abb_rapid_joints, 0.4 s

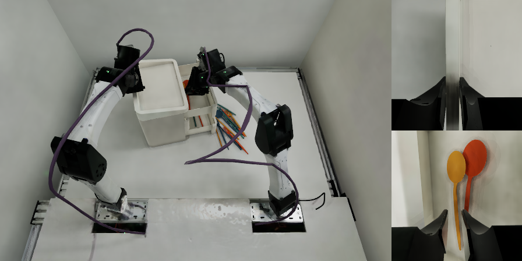R joints 31 123 115 -36 -17 35, 449 46 196, 44 59 -67, 20 -80 -57, 16. L joints -14 94 96 -50 -20 -20, 415 254 262, 69 18 -70, 25 -97 0, 15. Camera -175 12 950, 50 0 -87, 1 -100 0
T_ROB_R: MoveAbsJ [31.2,122.7,115.0,-35.5,-16.7,35.4], vmax, fine, tool0;
T_ROB_R: g_MoveTo 16.4;
T_ROB_L: MoveAbsJ [-13.9,93.7,96.1,-50.4,-20.2,-19.9], vmax, fine, tool0;
T_ROB_L: g_MoveTo 15.4;

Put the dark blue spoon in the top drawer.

T_ROB_R: MoveAbsJ [31.2,122.3,113.9,-34.3,-16.4,35.5], vmax, fine, tool0;
T_ROB_R: g_MoveTo 16.3;
T_ROB_L: MoveAbsJ [-13.7,94.7,96.3,-50.9,-19.9,-20.5], vmax, fine, tool0;
T_ROB_L: g_MoveTo 0.0;
